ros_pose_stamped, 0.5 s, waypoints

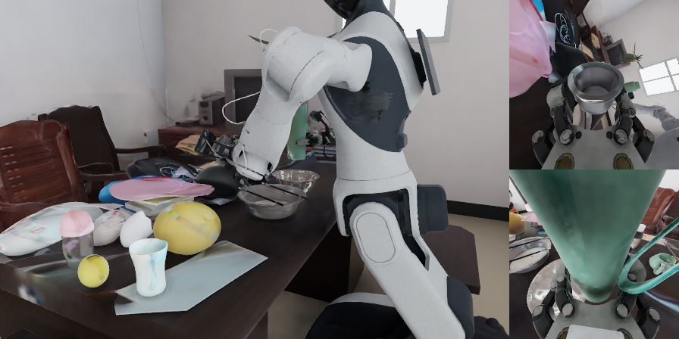R 324 -282 188, 82 56 -6, 56 -83 0, 89. L 351 221 244, 74 -66 -11, -24 -41 88, 71. Camera -256 1226 493, 44 -86 -26, -89 -46 0
right_pose: {position: {x: 0.3241, y: -0.2820, z: 0.1879}, orientation: {x: -0.696, y: -0.214, z: -0.654, w: 0.203}}
right_gripper: {position: 0.0886}
left_pose: {position: {x: 0.3506, y: 0.2215, z: 0.2439}, orientation: {x: 0.735, y: 0.132, z: 0.409, w: 0.525}}
left_gripper: {position: 0.0712}

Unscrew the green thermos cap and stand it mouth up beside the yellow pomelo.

right_pose: {position: {x: 0.3086, y: -0.3478, z: 0.1628}, orientation: {x: -0.703, y: -0.198, z: -0.657, w: 0.188}}
right_gripper: {position: 0.0485}
left_pose: {position: {x: 0.3143, y: 0.2568, z: 0.1495}, orientation: {x: 0.778, y: -0.034, z: 0.535, w: 0.327}}
left_gripper: {position: 0.0307}
